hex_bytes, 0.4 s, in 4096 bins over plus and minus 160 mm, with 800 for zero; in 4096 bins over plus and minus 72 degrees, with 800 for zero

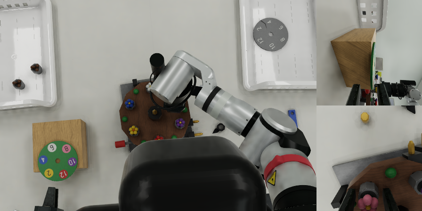R 50 1100 234, 5 100 0, -8 0 -100, 41. L -304 1099 -51, 8 15 99, 2 -99 15, 23. Camera 1181, 0 98 19, 100 0 0

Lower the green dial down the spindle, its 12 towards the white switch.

80C7FC6A38008008008927EC83391D7FE81A7FBBD9
